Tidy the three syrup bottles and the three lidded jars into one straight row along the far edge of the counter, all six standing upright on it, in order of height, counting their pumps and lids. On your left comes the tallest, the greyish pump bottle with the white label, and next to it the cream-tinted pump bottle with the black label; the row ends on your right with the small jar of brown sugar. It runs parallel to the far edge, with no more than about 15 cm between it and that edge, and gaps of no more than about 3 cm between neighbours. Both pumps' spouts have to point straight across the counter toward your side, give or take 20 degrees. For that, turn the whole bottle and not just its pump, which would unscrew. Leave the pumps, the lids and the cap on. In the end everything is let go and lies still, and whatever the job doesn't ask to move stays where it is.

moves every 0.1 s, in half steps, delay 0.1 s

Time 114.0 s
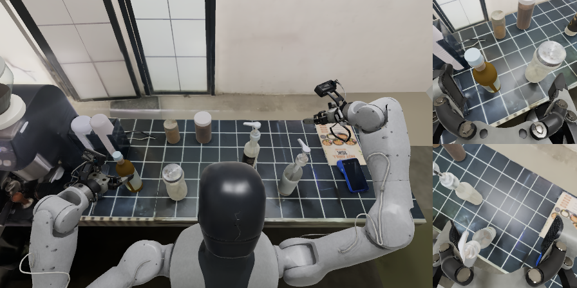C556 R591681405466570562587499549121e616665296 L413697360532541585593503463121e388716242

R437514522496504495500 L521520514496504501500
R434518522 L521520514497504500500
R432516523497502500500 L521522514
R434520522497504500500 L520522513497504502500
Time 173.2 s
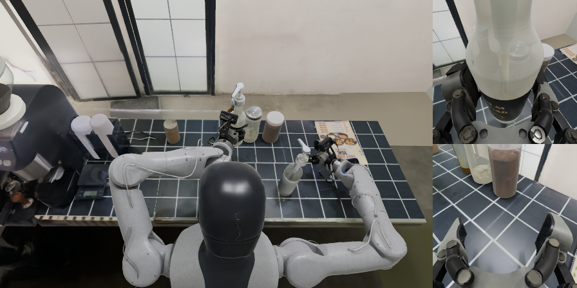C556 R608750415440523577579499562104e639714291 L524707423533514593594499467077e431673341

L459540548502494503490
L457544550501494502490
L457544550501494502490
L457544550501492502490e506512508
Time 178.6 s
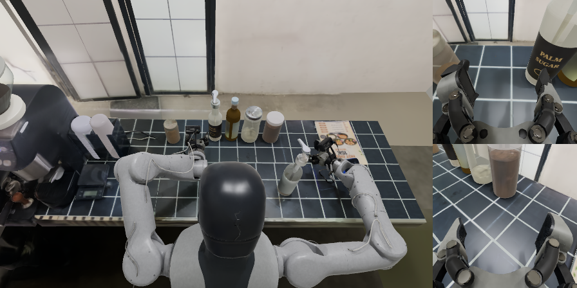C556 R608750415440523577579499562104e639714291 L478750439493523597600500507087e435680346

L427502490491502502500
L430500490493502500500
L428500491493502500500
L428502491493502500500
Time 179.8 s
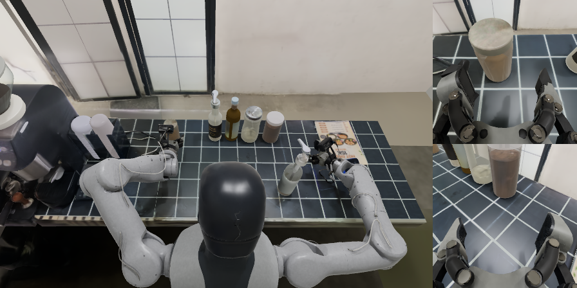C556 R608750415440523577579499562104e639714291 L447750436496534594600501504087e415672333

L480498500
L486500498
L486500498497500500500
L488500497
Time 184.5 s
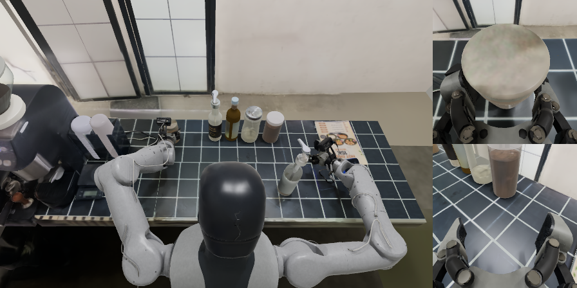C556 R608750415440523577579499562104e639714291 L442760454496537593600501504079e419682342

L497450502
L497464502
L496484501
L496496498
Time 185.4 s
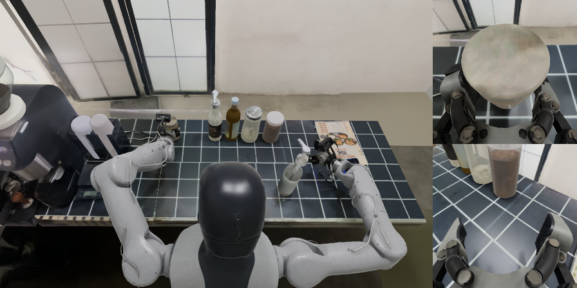C556 R608750415440523577579499562104e639714291 L442754454496537593600501504079e419679340

hold
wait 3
L526496491500506500490
L552492479500512500490
L570492473500516500490
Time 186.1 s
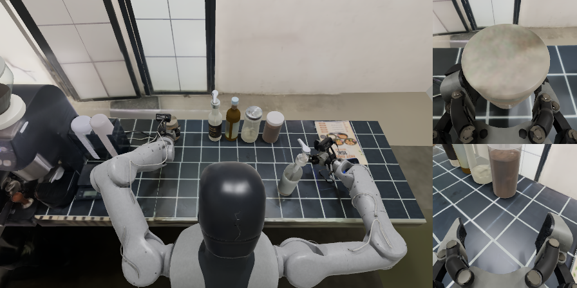C556 R608750415440523577579499562104e639714291 L444753453498537593600501502079e419678340

L575492474500516500490
L574494475499516498490
L574494475500516500490
L572494473500516500490
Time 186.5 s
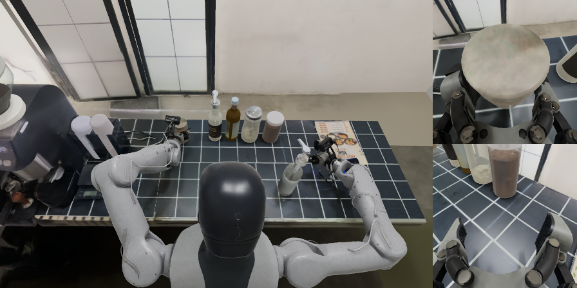C556 R608750415440523577579499562104e639714291 L458751448508537593600501491079e421676339

L574496472500516500490e503500500
L574496475500514500490e501502502
L572498473498514497490
L574500472497516500490
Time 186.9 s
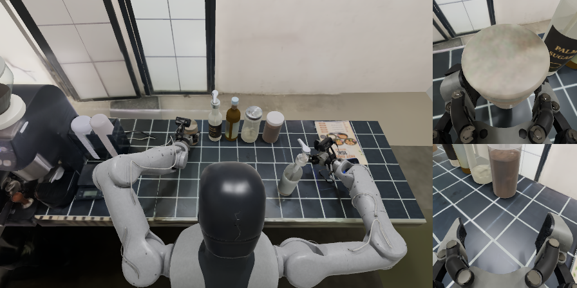C556 R608750415440523577579499562104e639714291 L472750443517536592598502481079e423675339

L574498472498516501490
L575496474500516500490
L575496474499516498490
L575496474499516498490
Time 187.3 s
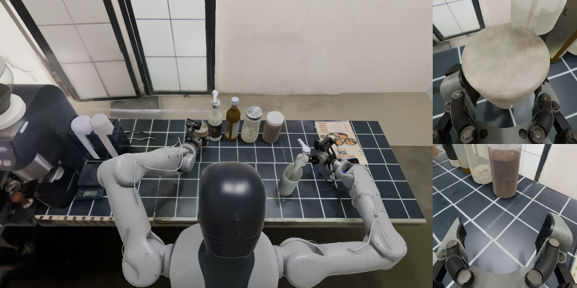C556 R608750415440523577579499562104e639714291 L485749439526537589596502471079e426674340

L574496475500516500490
L575494476500516500490e513506508
L574492479498514501490e513506508
L574494485499514498490
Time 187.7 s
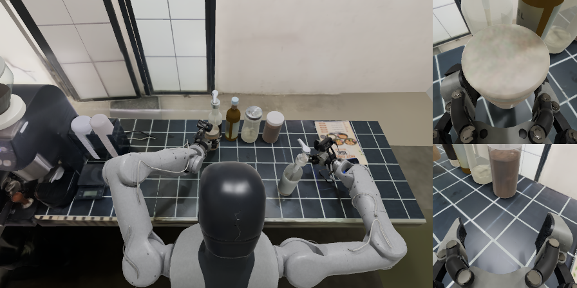C556 R608750415440523577579499562104e639714291 L500747435535537586592502461079e430674341

L575494486499516498490
L575500486498516501490
L574500489500514500490
L576504488500514500490
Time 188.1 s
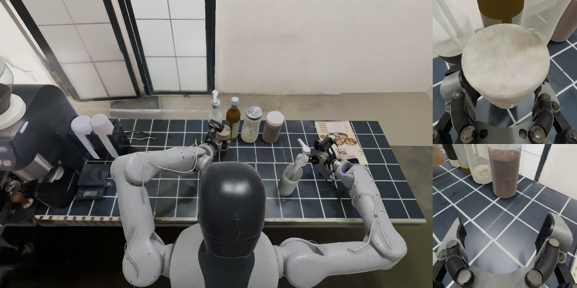C556 R608750415440523577579499562104e639714291 L514746433544537582588502452079e435675343

L576508488500516500490
L575508486499516498490e526522515
L573508488497514500490e526524515
L575508486497514500490
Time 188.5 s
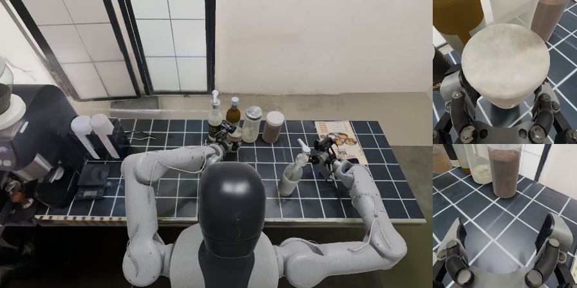C556 R608750415440523577579499562104e639714291 L528747431552537577582502443079e442678346

L576508485500516500490
L574510485500516500490
L572512486499514498490
L572512486499514498490
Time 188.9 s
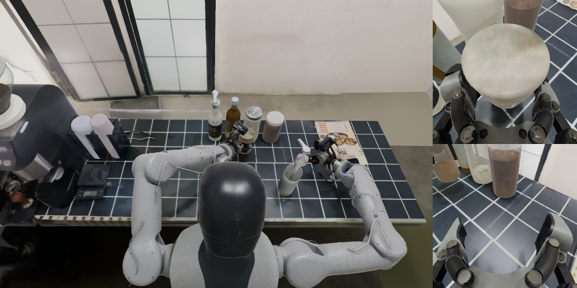C556 R608750415440523577579499562104e639714291 L543748429560537571576502435079e450681348

L574512485500514500490
L574512485500514500490
L574514485497516500490e536536508
L572516486497514500490e533540508
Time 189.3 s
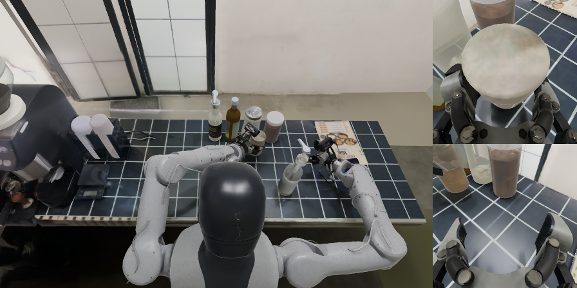C556 R608750415440523577579499562104e639714291 L558750426567537565569502427079e458686349

L570514487499512498490
L572518483499514498490
L569520486500514500490
L543514490500508500490
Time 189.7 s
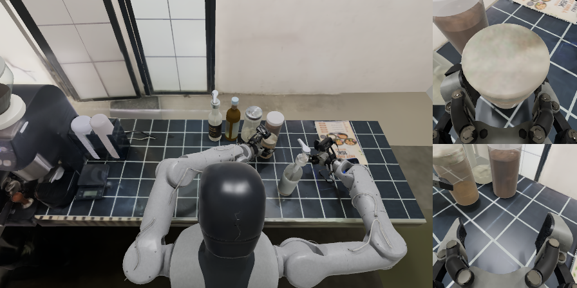C556 R608750415440523577579499562104e639714291 L572753424573536558561502421079e466694350

L534516492498506501490e512536503
L535518494498508501490e515542504
L540518487498508497490
L530514490
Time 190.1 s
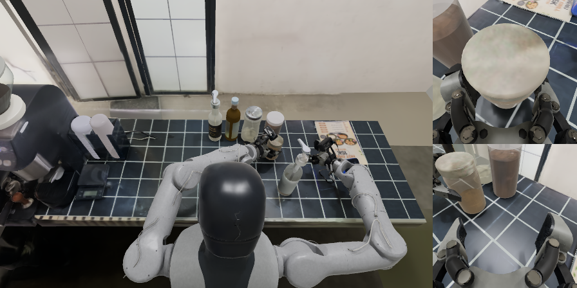C556 R608750415440523577579499562104e639714291 L579755423576537554557502418079e470701350

L520516493497504500490
L515518494
L512520496
L512516493e500528503
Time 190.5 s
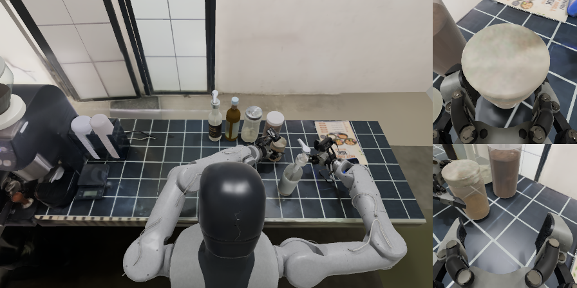C556 R608750415440523577579499562104e639714291 L583758423577536552555501417079e473705349

L510514493500504500490e495528504
L509510496
L508510497
L512510493
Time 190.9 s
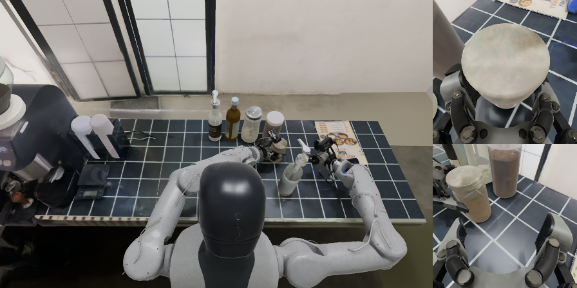C556 R608750415440523577579499562104e639714291 L584760423578536551554502416079e474709349

L510510493
L504508495
L502506496
L504506495
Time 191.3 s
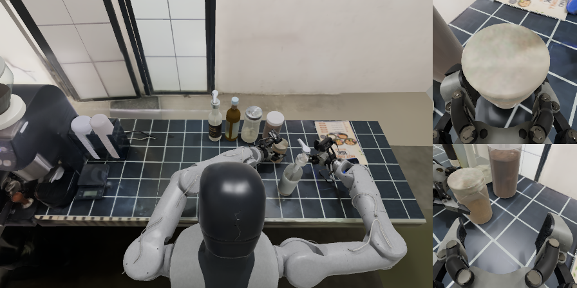C556 R608750415440523577579499562104e639714291 L585760422578536551554502416079e475710349

L504506495
L502506493e496510501
L501506494e494510502
L499506496
L502504496
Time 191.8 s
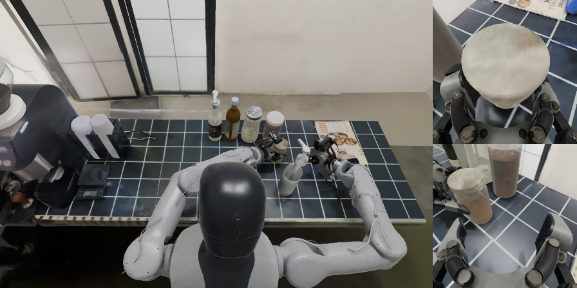C556 R608750415440523577579499562104e639714291 L586760422578536551554502416079e474711349

L502504496
R500500500500500500516 L500504497498502501514
R500500500500500500516 L500504497498502501511
R500500500500500500510 L500500500500500500507
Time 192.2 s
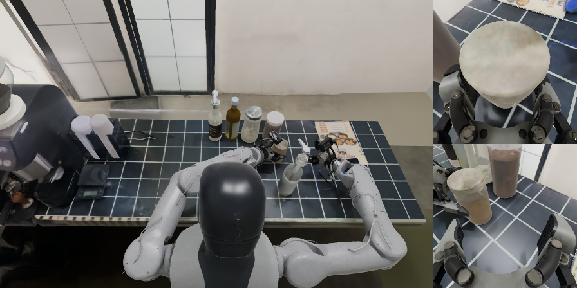C556 R608750415440523577579499562114e639714291 L586761422579537550553501415085e474711349

L500494503
L500496503
hold
hold
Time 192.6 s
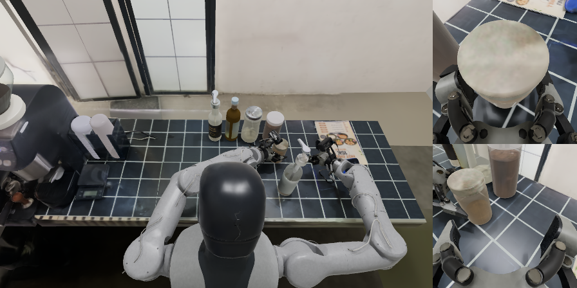C556 R608750415440523577579499562119e639714291 L586761422579537550553501415089e474711349

R495502496499498498500 L480494487
R488504494498496497500 L460488473502504499500
R481502492498494497500 L454480462503510498500
R481502492496494498500 L454480459502512496500
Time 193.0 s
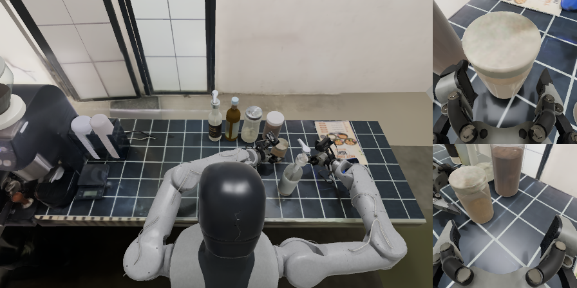C556 R607751414439525575577499563119e639714291 L581760418580536548551501414089e467707351

R481502492496494498500 L462480453502520496500
R480500493498494497500 L464480449504524495500
R480500493498494497500 L470482450504528492500e446494505
R480500493498494497500 L478486447501532492500e454504505
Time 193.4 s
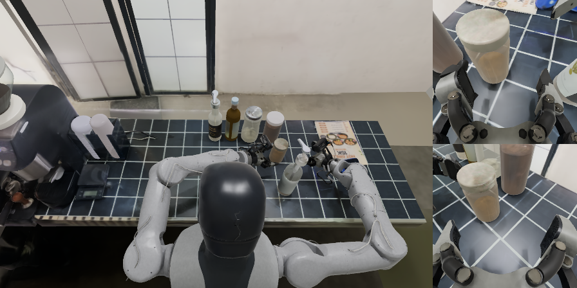C556 R603752412437528572575499566119e639714291 L574755407588531536537501407089e456701353

R480502493498492497500 L483484450500530490500
R480500493498492497500 L488484451502530489500
R480504493496494495500 L490488453502532489500
R478502491498494497500 L488490457500532490500
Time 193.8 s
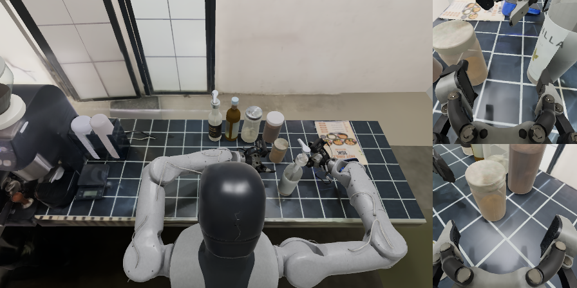C556 R600753410434532568572499570119e639714292 L571751396596523513513500401089e449702354

R481500494499494498500 L486486465501528492500
R484500495498494497500 L487486470500522493500
R486502495498494497500 L489488476499518496500
R489500496 L491490482499514496500
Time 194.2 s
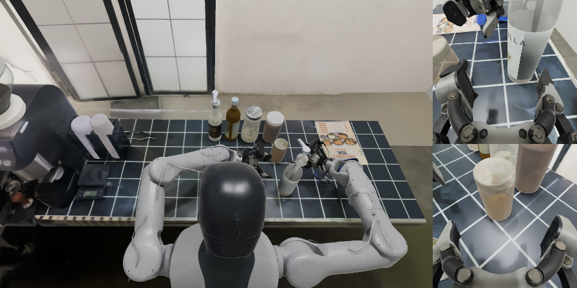C556 R596754409432534565569499572120e639713292 L569748387598517493492500400089e449703354

R490500497 L493488488499512496500
R493500498499498498500 L496490488500510497500
R496500498 L498492491500506497500
R496498498 L499494488499506498500
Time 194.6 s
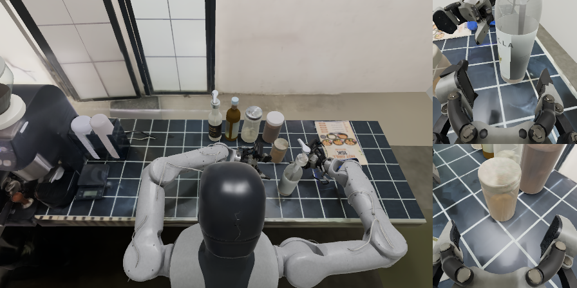C556 R595754408432535564568499573119e639713292 L567746384598515484484500401089e449704354

R496498498 L498494491499506498500
R497498500499498498500 L498492491500506497500
R497500500 L498494491500506497500
L500496493500506500500
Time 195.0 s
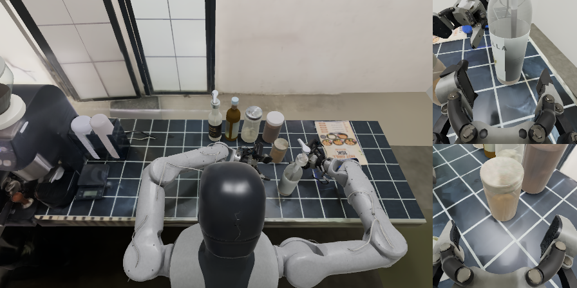C556 R594754408431536563567499574119e639713293 L567745382597513480480500402089e449704354

hold
hold
hold
hold
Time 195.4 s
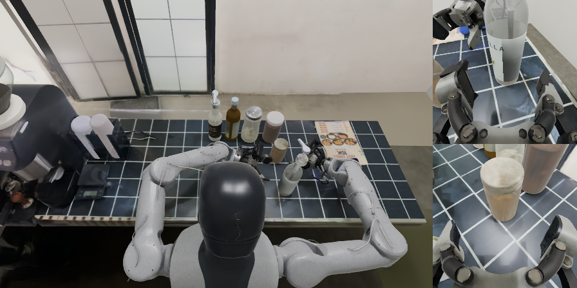C556 R594754408431536563567499574120e639712293 L567745381597513478478500402089e449704354

R481508512
R465518524
R455532526
R456536528
R475524516
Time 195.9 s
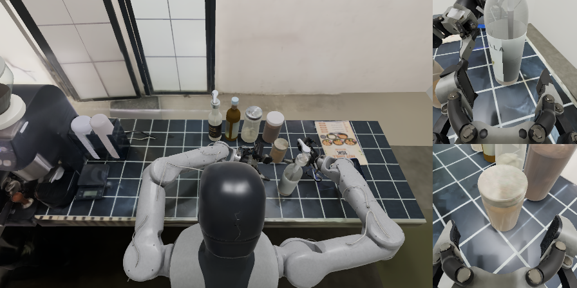C556 R587756413431535563567498574120e637709299 L567745381597513478478500402089e449704354

R479520516
R478518521
R474520519
R486514511
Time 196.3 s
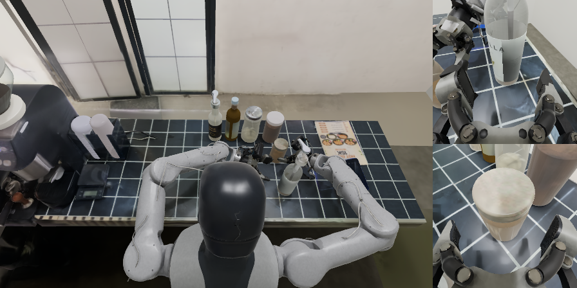C556 R582760417431536563567499574119e635706305 L567745381597513478478500402089e449704354

R489512508
R488510511
R488512511
R492510509
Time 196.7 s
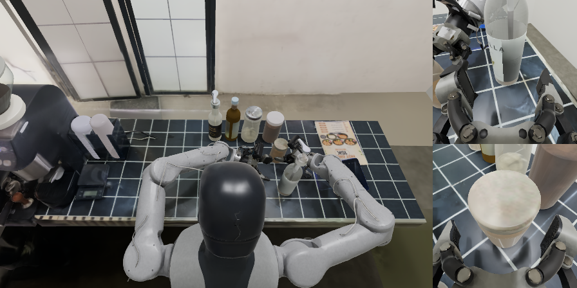C556 R579762419431536563567499575120e634706309 L567745381597513478478500402089e449704354

R492510509
R492508509
R492508509
R495506506
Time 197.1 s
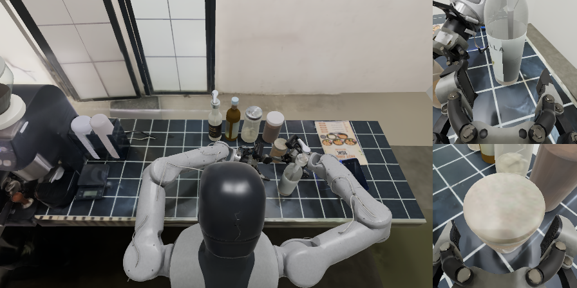C556 R578763420431536562567499575120e633705311 L567745381597513478478500402089e449704354

R497504502
hold
hold
hold
R500502500500500500460
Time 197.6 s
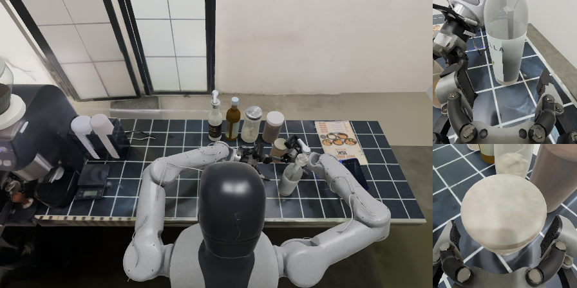C556 R577763421431536562567499574120e632705312 L567745381597513478478500402089e449704354

R500502500500500500460
R500502500500500500463
R500502500500500500482
R500502500500500500490
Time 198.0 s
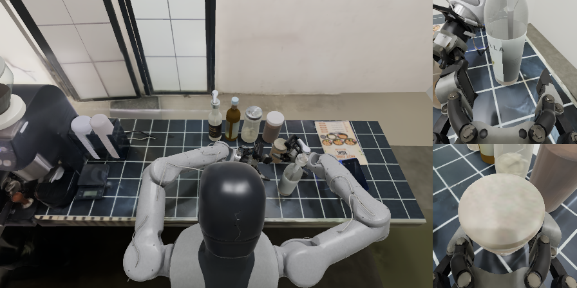C556 R577764421431536563567499574080e632705312 L567745381597513478478500402089e449704354

R500502500500500500490
R500502500500500500490
R500490500
R502478499
R501460502
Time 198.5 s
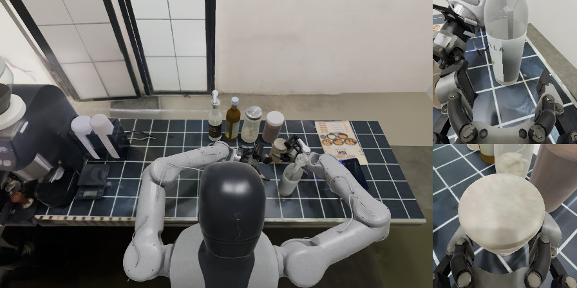C556 R577763421431537562567499574080e632705312 L567745381597513478478500402089e449704354

R501446504
R500458503
R500476503
R498488501
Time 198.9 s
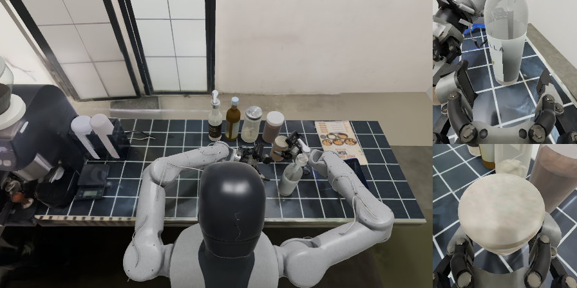C556 R577758421431537562567499574080e633704310 L567745381597513478478500402089e449704354

R498490501
R498488501
R500488503
R501492502
R500496500
